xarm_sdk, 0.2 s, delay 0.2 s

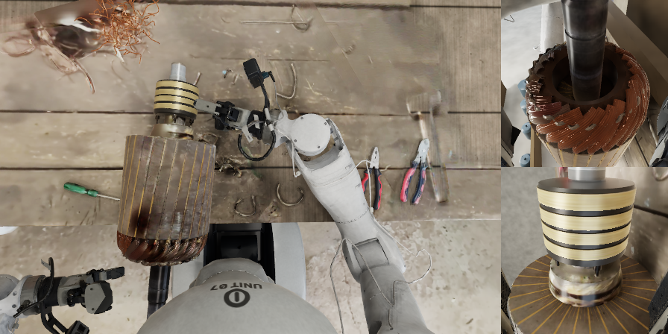R 440 74 121, 30 92 -25, -2 -25 -97, 119. L 56 260 121, 5 -98 -21, 3 22 -98, 119. Camera 296 -4 771, 2 -4 -100, -1 -100 4
right.set_servo_cartesian([440.0, 74.2, 120.8, -104.4, -3.3, -17.0])
right.set_gripper_position(841)
left.set_servo_cartesian([55.8, 259.9, 120.7, -102.4, 2.4, -177.8])
left.set_gripper_position(845)

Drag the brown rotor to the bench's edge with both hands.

right.set_servo_cartesian([445.5, 64.5, 123.2, -104.6, -3.7, -18.4])
right.set_gripper_position(850)
left.set_servo_cartesian([55.8, 271.7, 121.7, -102.6, 2.1, -177.7])
left.set_gripper_position(847)
